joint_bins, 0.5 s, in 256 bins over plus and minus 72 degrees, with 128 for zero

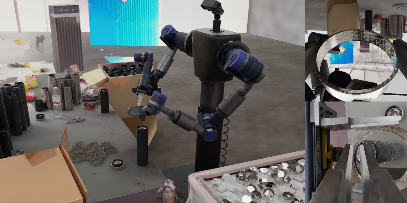R joints 132 -95 -109 -105 22 100 63, 427 37 327, 43 56 -71, -7 -76 -64, 6. L joints 58 108 -97 -95 -52 99 -122, 423 26 294, -9 -94 -34, 100 -10 0, 68. Camera 939 1675 974, -32 -88 -34, -94 34 0

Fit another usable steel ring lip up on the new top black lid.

129 128 129 127 130 130 128 62 128 128 128 128 128 128 128 177
